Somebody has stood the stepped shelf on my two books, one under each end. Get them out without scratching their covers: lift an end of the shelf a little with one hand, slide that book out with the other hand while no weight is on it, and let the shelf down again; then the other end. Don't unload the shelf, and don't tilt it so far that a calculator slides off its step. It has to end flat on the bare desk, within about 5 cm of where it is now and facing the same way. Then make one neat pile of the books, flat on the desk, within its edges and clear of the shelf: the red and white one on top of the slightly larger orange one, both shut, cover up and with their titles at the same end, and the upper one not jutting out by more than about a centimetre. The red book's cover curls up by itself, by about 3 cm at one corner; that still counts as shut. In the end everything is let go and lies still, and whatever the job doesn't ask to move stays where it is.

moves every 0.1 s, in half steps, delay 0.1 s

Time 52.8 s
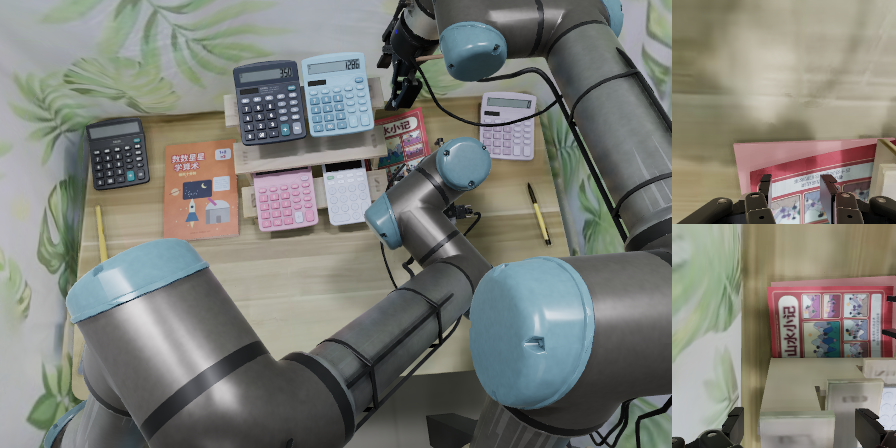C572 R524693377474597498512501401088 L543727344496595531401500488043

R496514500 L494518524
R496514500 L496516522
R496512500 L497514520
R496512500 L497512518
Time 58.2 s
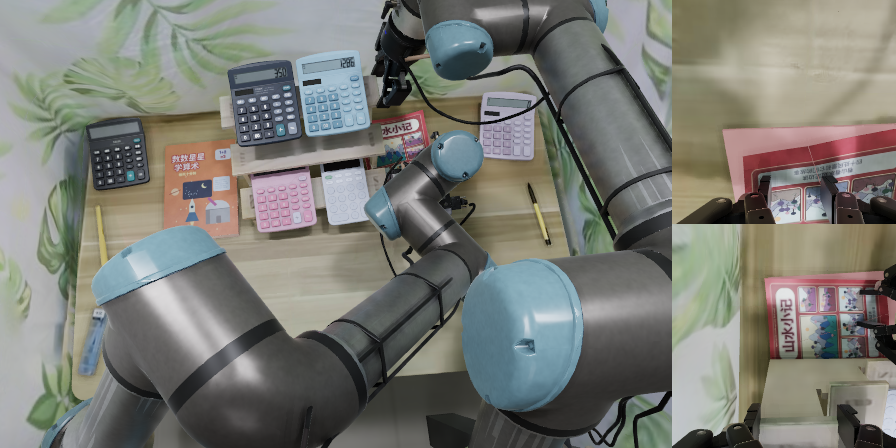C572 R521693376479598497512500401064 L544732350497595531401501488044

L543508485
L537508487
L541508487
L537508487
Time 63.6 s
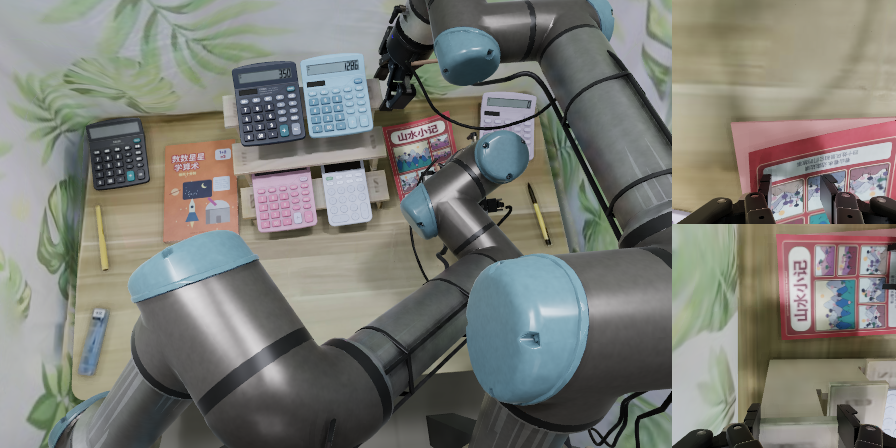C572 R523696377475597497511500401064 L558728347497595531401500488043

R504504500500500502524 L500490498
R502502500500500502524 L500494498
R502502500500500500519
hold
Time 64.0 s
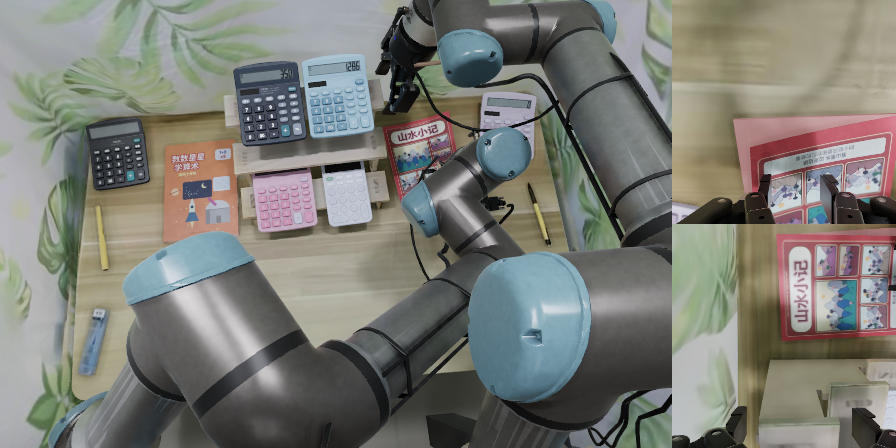C572 R523696377473596497511500401086 L558726347497595531401500488043

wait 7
R510464501 L486464499
R522428502 L474426498
R550402506500512500480 L434400491
R574386507498522498480 L397384489
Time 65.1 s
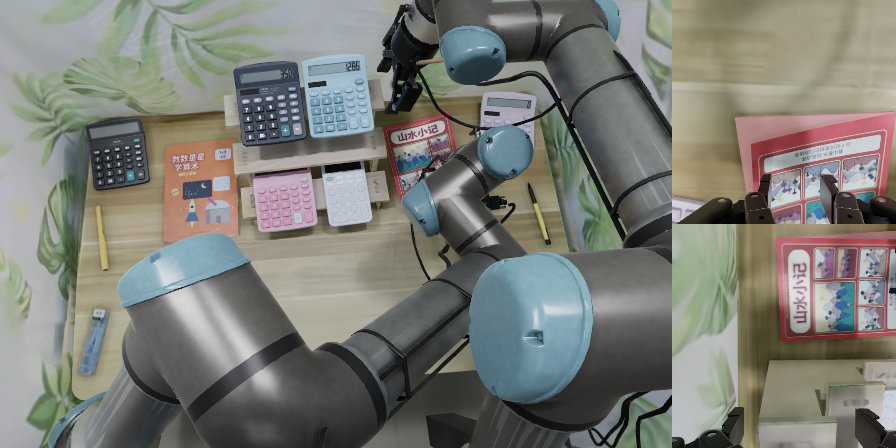C572 R524694377474596497511499401088 L557723347497595531401500489043

R572406507498524498460 L399404487500500500506
R562430506498522498460 L413428490500500500506
R546452505498518498470 L434452491500500500506
R534466502498514498477 L452466495500500500506
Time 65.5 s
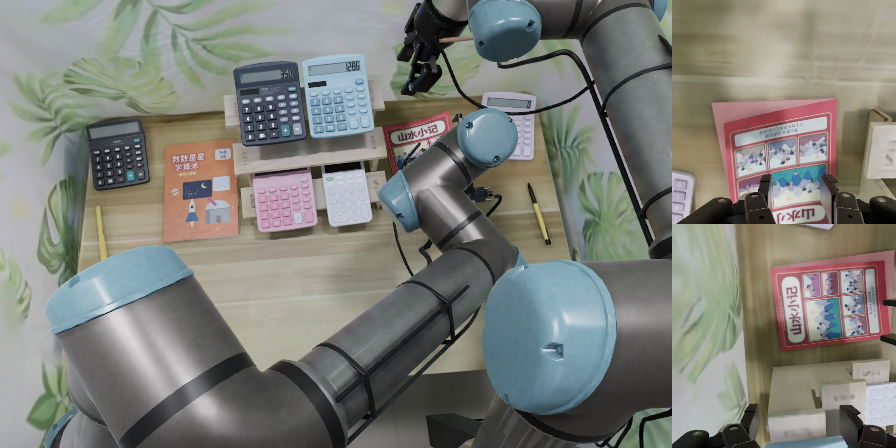C572 R532683377474597498503499400061 L546711346497595531401501489046

R526474502500510498490 L462476495
R522480502500508498500 L468480496
R520482501500508500500 L472484496
R518484503500506500500 L476486496
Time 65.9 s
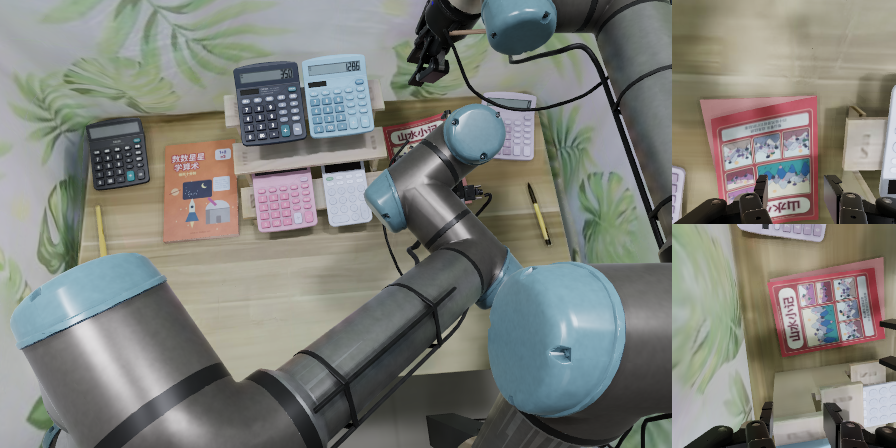C572 R536680378475597499498498400044 L542708345497595531401501489049

R516486503500506500500 L478486498
R514486503 L480488499
R512488503500506500500 L482488499
R510488501 L482490499
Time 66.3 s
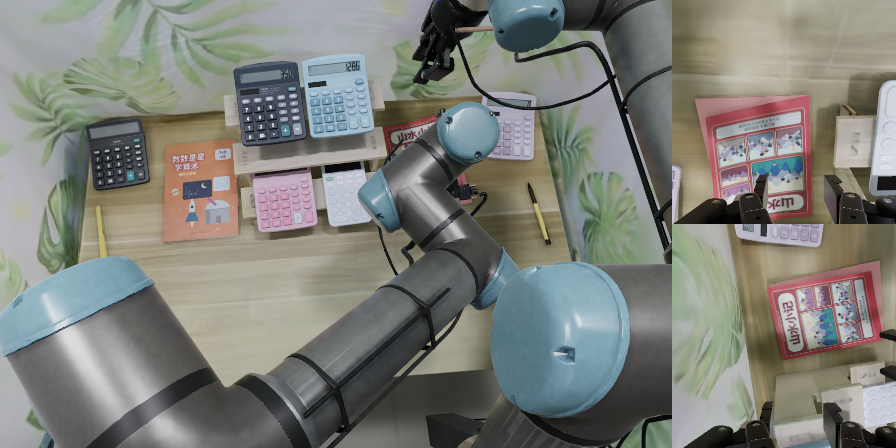C572 R538678378475597499496498400044 L540706345497595531401501489049

R510488501 L484492499
R508490501 L486492499
R508490501500504498500 L486492499
R508490501 L488492499
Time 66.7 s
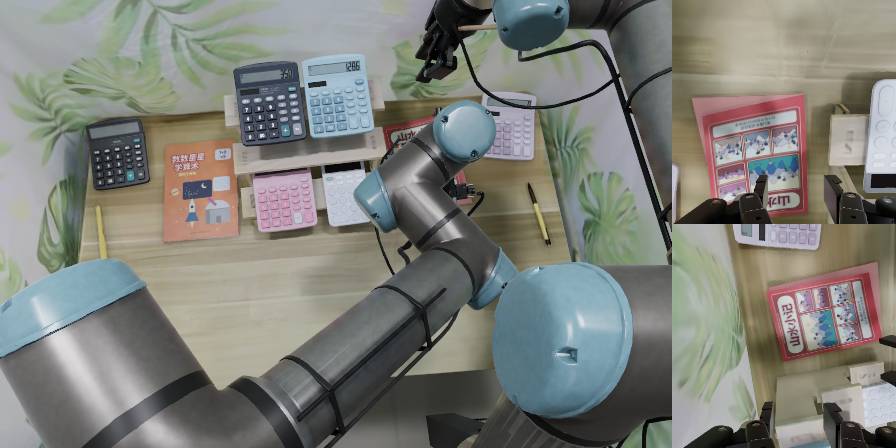C572 R539678378475597499494498400044 L538705345497595531401501489049

R508490501 L488494499
R508492501 L488494499
R506492502 L488494499
R506492502500504500500 L488494499
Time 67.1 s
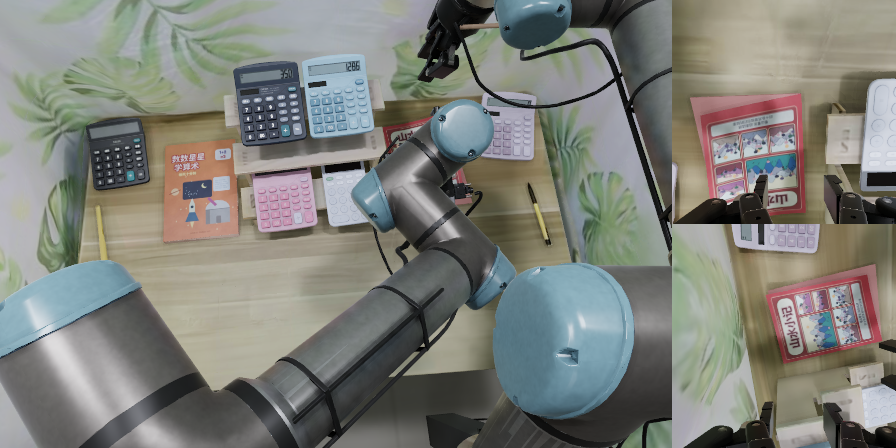C572 R540677378476597499493498400044 L537705345497595531401501489049

R506492502 L488494499
R506492500 L488494499
R506492500 L488494499
R506490500 L488494499
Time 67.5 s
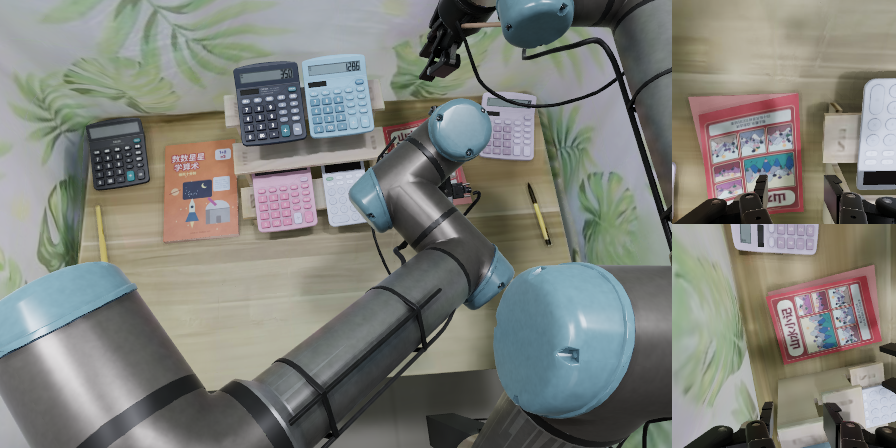C572 R540677378476597500492498400044 L537704344497595531401501489049

R506492500 L488494497
R506492500 L490496499
R504494502 L492496499
R502494502 L494498500
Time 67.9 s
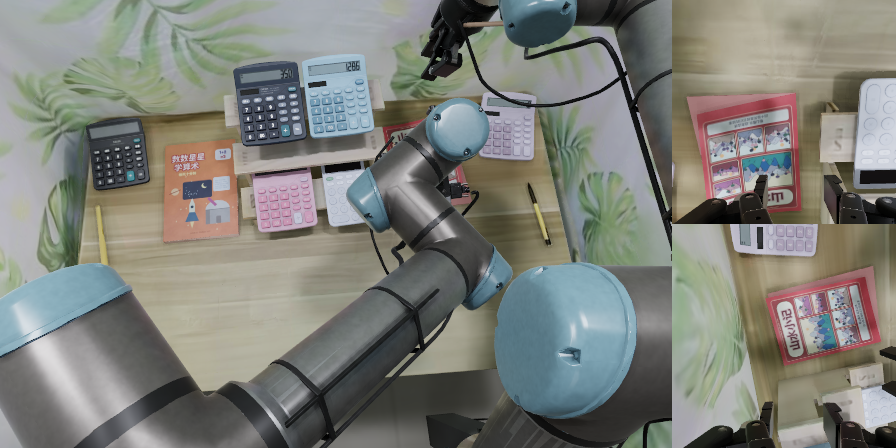C572 R541676378476597500492497400044 L536703344497595531401501489049

R502494502 L494498500
R500496500 L496498500
R500496500 L496498500
L496500500
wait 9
L462472495
L423446488
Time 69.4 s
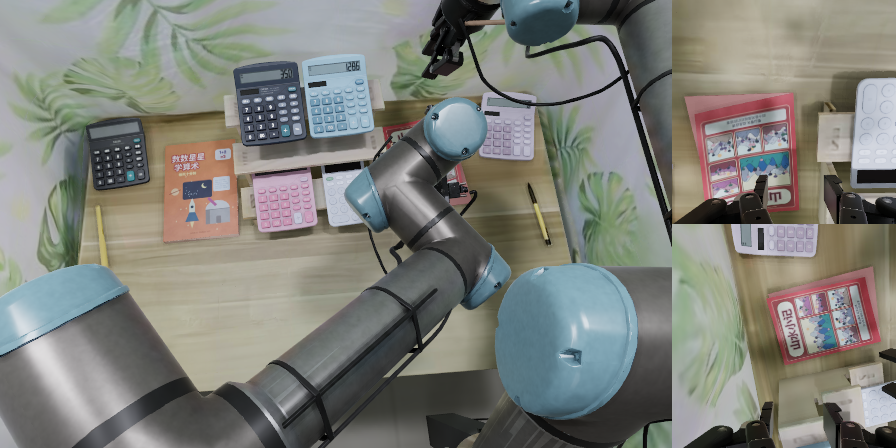C572 R541675378476597500492498400044 L535703344497595531401501489049

L387422484500500500505
L363406482500500500505
L351400479500500500507
L383422484500500500507
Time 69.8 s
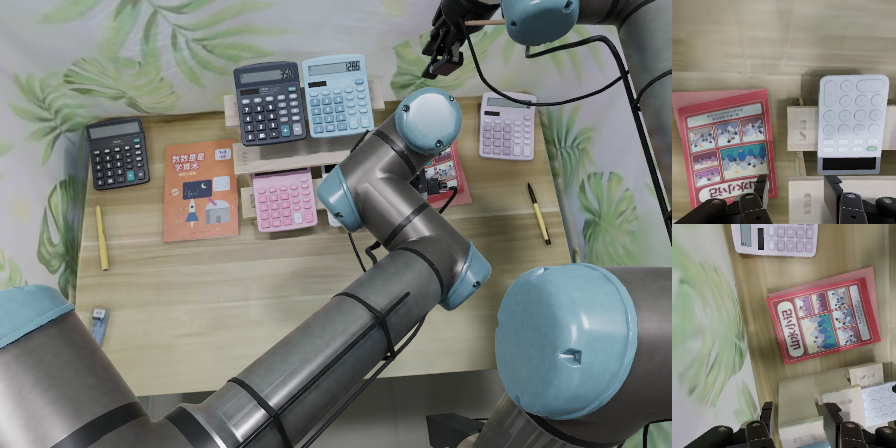C572 R541675378476597500492498400044 L523695343497595531401501489051

L381420483
L377418481500500500505
L363408480
L351402479500500500505
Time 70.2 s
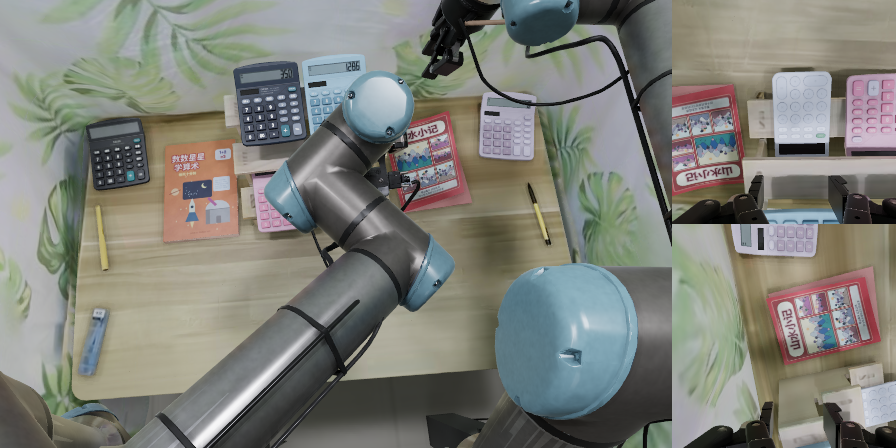C572 R541675378476597500492498400044 L508684341497595531401501489056

L385424484500500500505
L381422483
L377418483
L365408480
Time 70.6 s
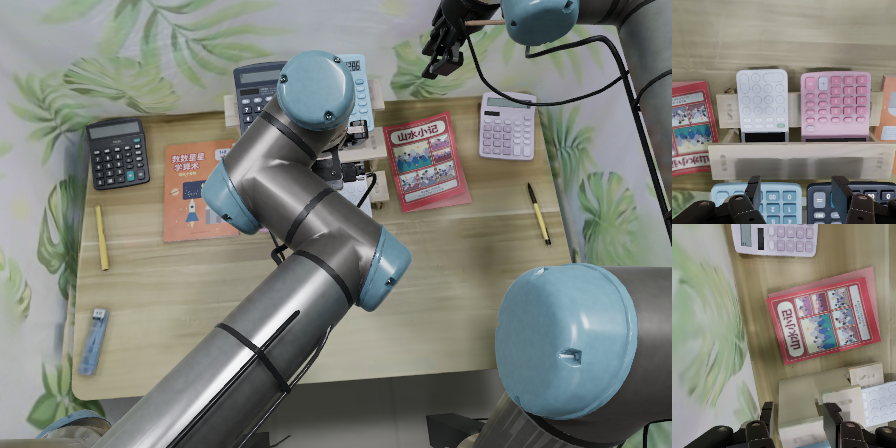C572 R541675378476597500492498400044 L492674339497595531401501489061

L353400479500500500505
L345396477500500500505
L381420483500500500507
L381418483500500500507
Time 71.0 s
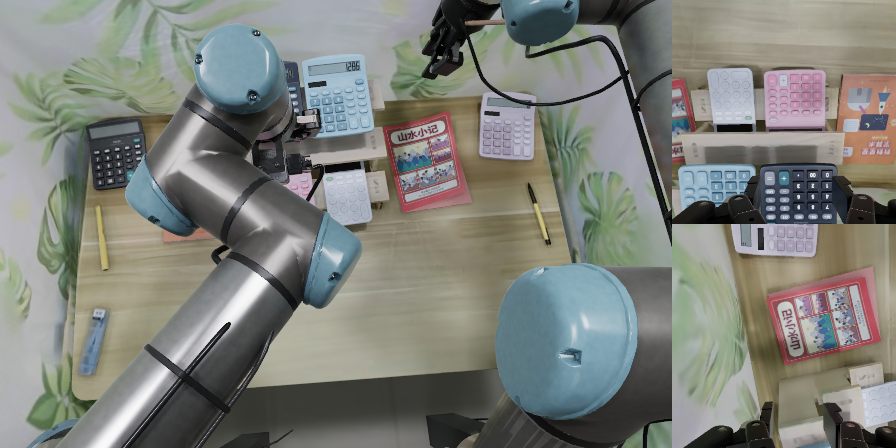C572 R541675378476597500492498400044 L475663336497595531401501489064

L377414483
L365406482
L353398481
L385420484500500500505
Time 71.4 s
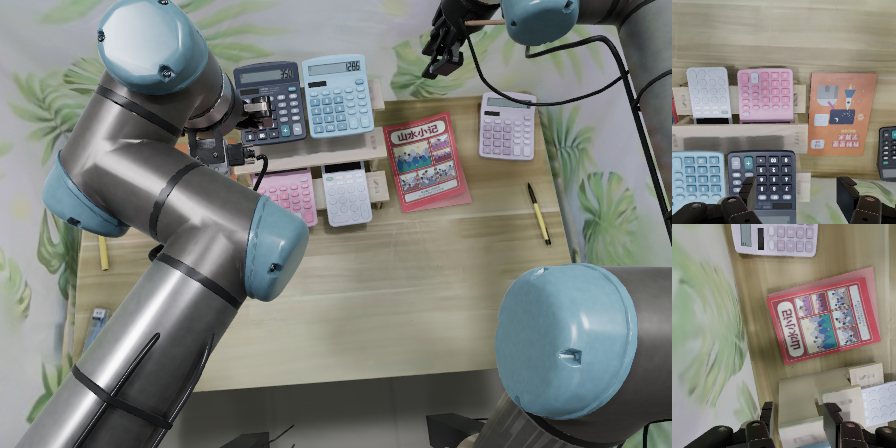C572 R541675378476597500492498400044 L460652334497595531401501489068

L383418484502500500505
L379414483502500500505
L365406482500500500507
L353398481
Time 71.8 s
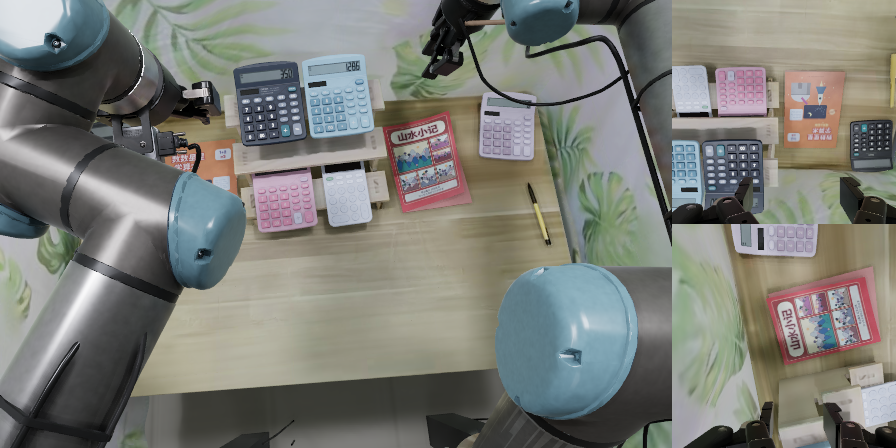C572 R541675378476597500492498400044 L445642332497595531401501489073

L385420484500500500505
L383418484500500500505
L379414483
L403432487
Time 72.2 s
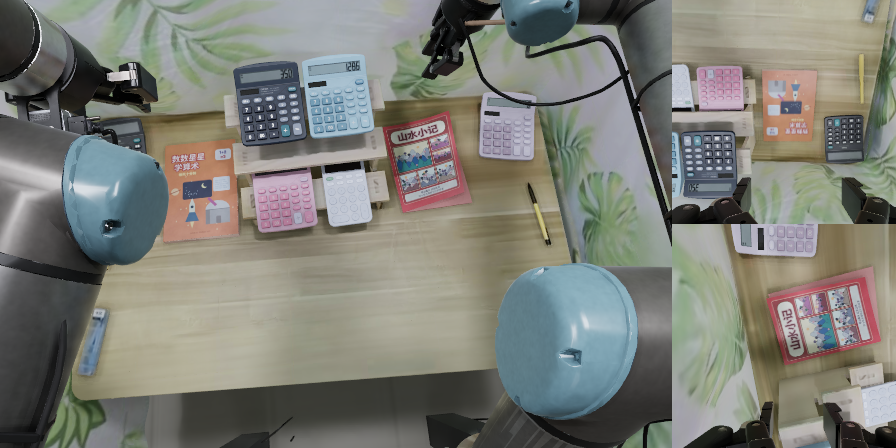C572 R541675378476597500492498400044 L429631330497595531401501488077

L430450491
L460474495
L480488499
L492494501
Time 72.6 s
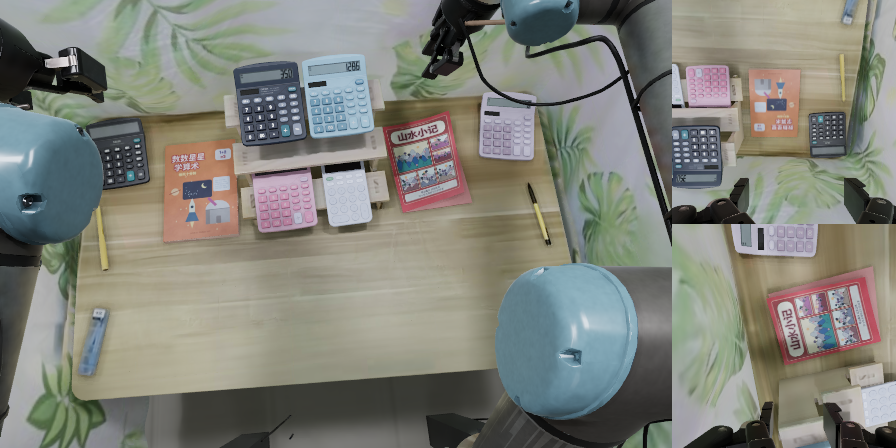C572 R541675378476597500492498400044 L420624329497595531401501488078

L496498502
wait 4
R502502502500504500500
R502510504498510498500
R503524508496518498500
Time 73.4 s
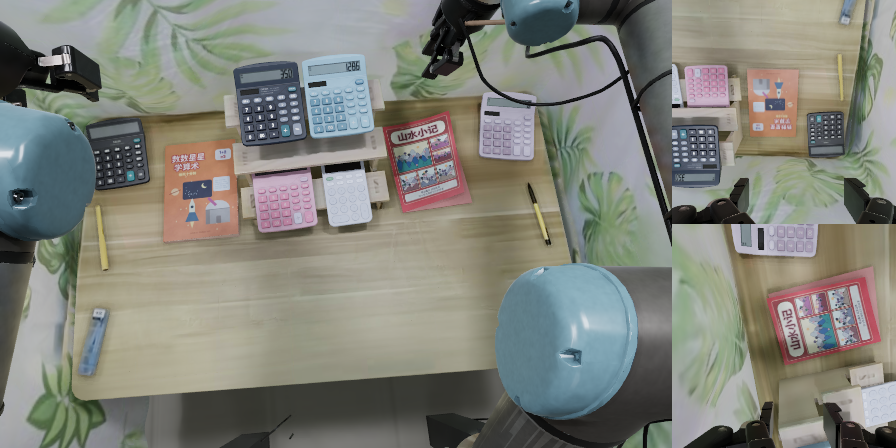C572 R541675378476597500491498400044 L419624329497595531401501488078

R507540515494528496500
R509556521490538493500
R510570525489548491500
R512584529489558489500
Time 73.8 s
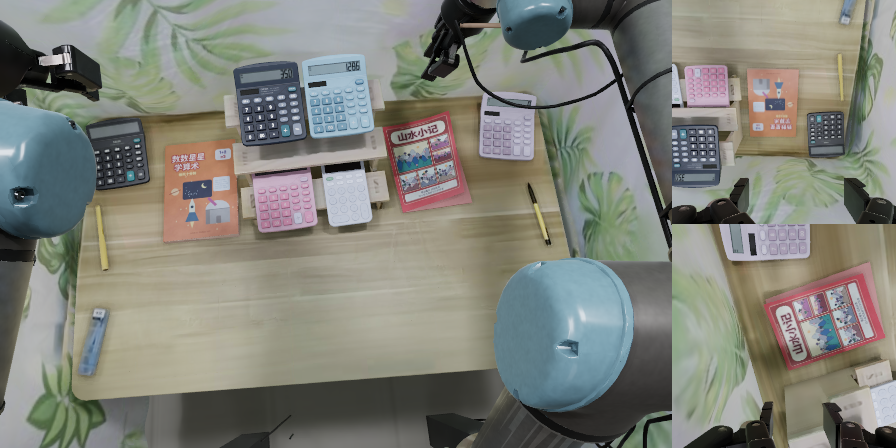C572 R542680380477597500480496402044 L419624329497595531401501488078

R512596531487566487500
R514606533487574487500
R516614533487578485500
R516620533489582485500
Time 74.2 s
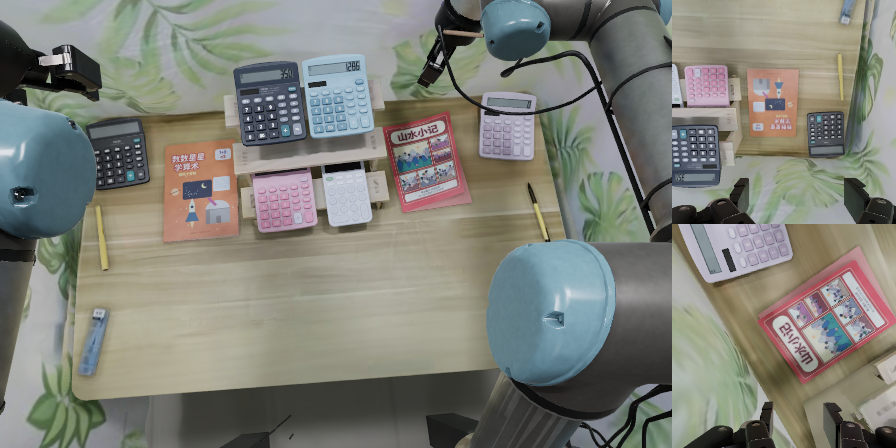C572 R544690384482598500455492411044 L419624329497595531401501488078

R516622531491584485500
R516622529491586485500
R514620525493586485500
R514616523495582486500
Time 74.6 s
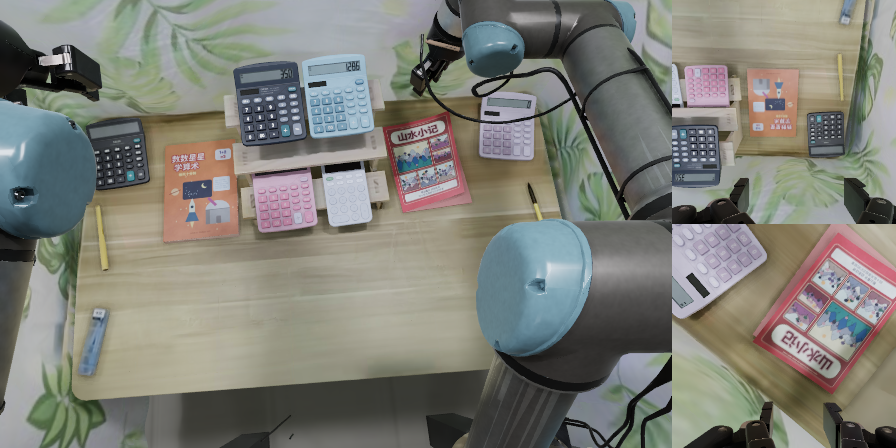C572 R546705388489599501427493432044 L419624329497595531401501488078

R513610519497578488500
R513602515497572488500
R511590513499566490500
R509578509499556492500
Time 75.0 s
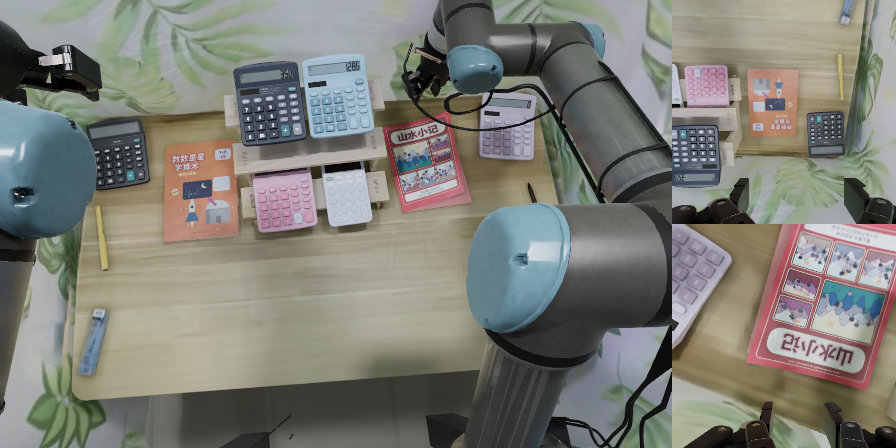C572 R548718390495600502408496460044 L419624329497595531401501488078

R508562507501546492500
R504546504500532494500
R502530502500520496500
R500518502500512498500
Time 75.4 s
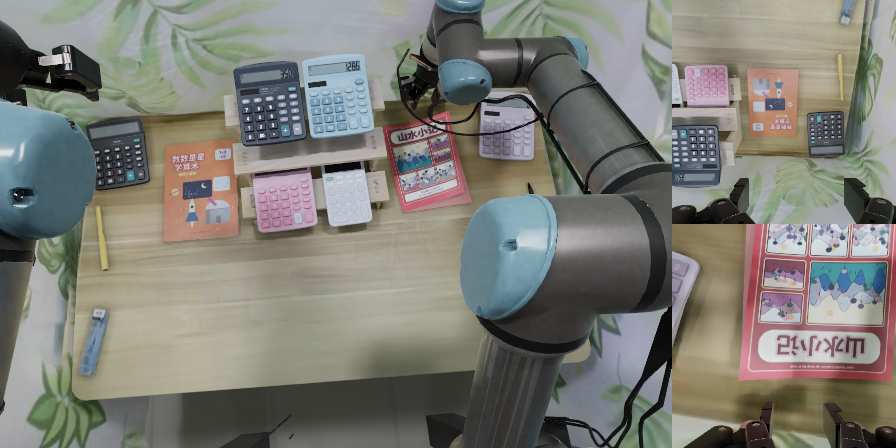C572 R549726391499600503402499480044 L419624329497595531401501488078

R498510500
R498504500
hold
hold
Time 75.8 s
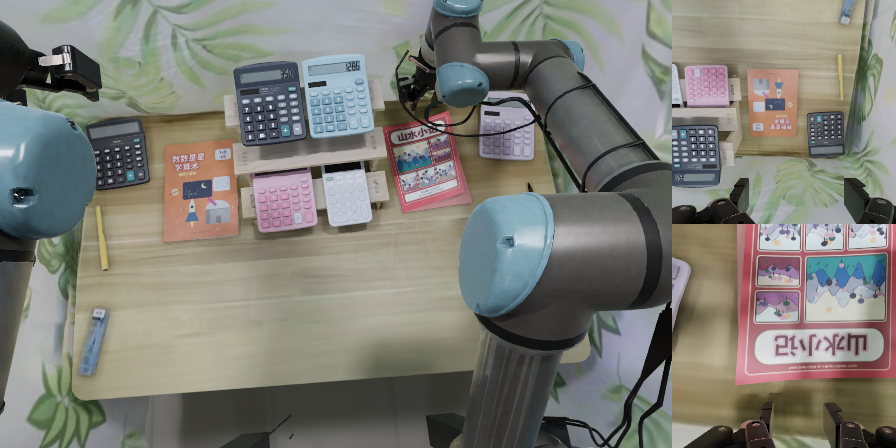C572 R549728391500600503401500484044 L419624329497595531401501488078

hold
L503512514
L509548549498500500500
L515604601494500500500
L519676654490500499500
L516658636490500499500
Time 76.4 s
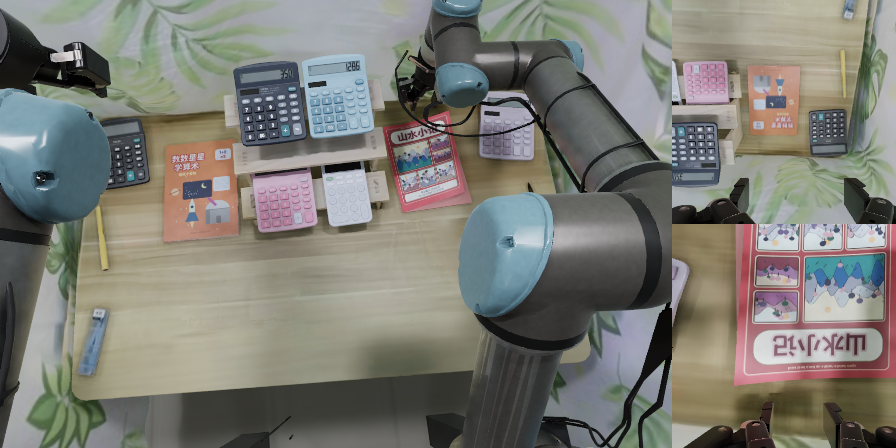C572 R549728391500600503401500484044 L420629334497595530401501489078

L516716662488500499500
L511668619490500499500
L510732639488502499500
L507682603490502499500
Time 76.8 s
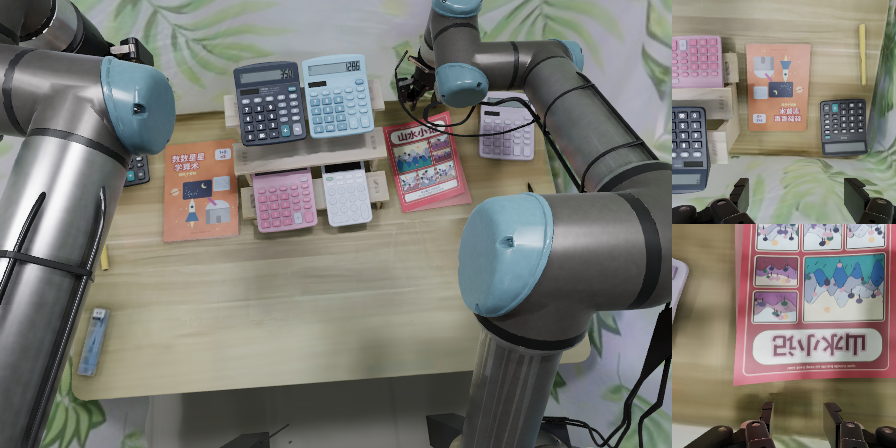C572 R549728391500600503401500484044 L422651352497597526401500489078

L505750619488502499500
L504696588490500499500
L501756596488500499500
L499698568490500499500
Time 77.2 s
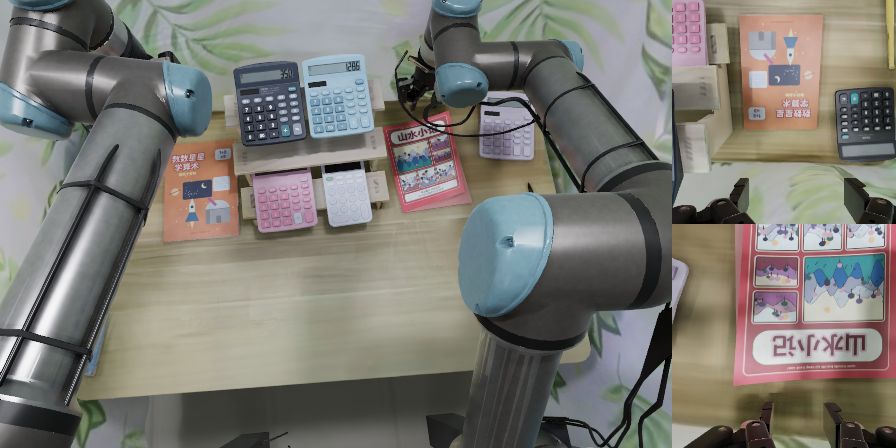C572 R549728391500600503401500484044 L423677366498598522401500489078

L497746568488500499500
L494768558488502499500
L495718542490500499500
L494712532490500499500
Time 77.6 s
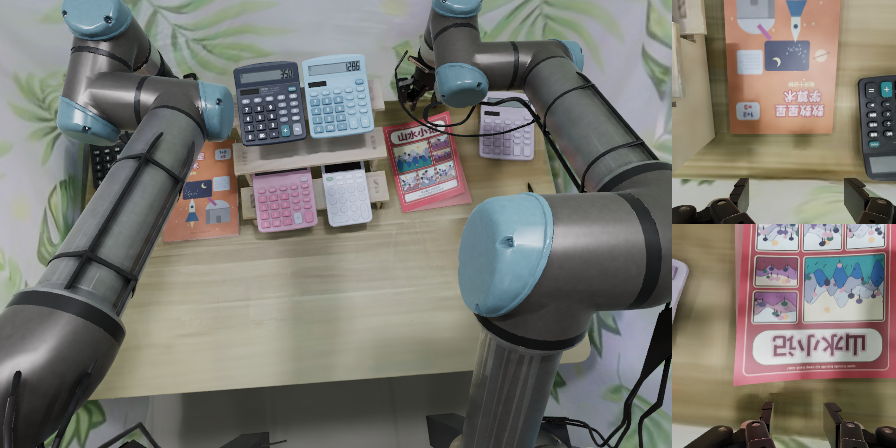C572 R549728391500600503401500484044 L423705374498599517401500489078

L495666520492500499500
L495618512
L496574506
L498542502
